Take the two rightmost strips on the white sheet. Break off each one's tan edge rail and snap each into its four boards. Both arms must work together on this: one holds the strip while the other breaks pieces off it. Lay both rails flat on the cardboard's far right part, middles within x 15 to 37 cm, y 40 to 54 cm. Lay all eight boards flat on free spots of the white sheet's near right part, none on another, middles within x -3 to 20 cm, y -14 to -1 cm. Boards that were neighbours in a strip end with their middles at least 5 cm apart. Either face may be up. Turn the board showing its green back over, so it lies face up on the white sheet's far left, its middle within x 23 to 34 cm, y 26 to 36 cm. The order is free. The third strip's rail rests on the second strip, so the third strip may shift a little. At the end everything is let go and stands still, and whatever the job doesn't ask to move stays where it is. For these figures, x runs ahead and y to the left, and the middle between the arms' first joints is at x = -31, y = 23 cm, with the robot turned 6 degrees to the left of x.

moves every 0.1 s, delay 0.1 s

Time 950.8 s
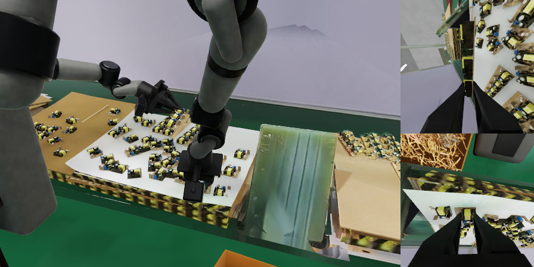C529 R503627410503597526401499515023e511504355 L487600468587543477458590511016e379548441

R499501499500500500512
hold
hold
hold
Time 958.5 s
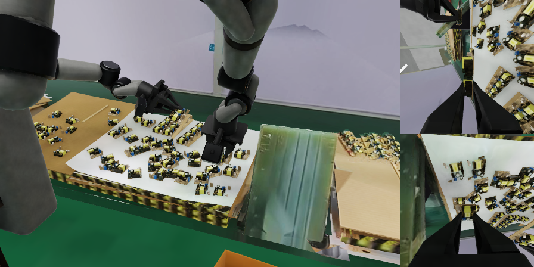C529 R517611422499596528406490533023e511500354 L487599468587543476459590511016e379548441

R506521497498500494490
R507522496498501494490
R505518496498501495490
R504512497498500497490
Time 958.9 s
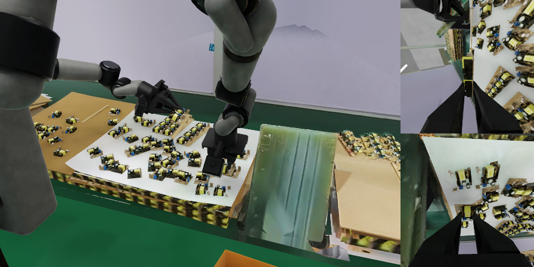C529 R519619422506596526406496534023e511504356 L487599468587543476459590511016e379548441

R502510497
R502510498
R501509498
R501507499
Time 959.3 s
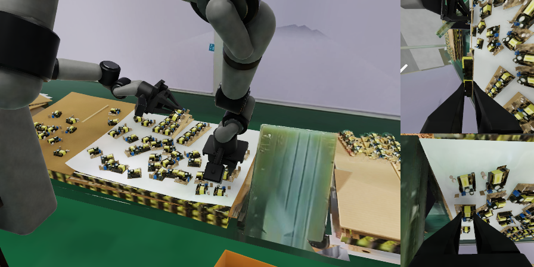C529 R519623420507597525406498534023e512506358 L487599468587543476459590511016e379548441

R501506500
R502505500
R501504499
R502504500
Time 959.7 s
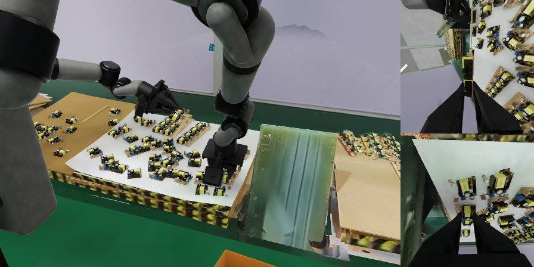C529 R519625420507597524406498534023e512508359 L487599468587543476459590511016e379548441

R502505500
R501503500
hold
hold
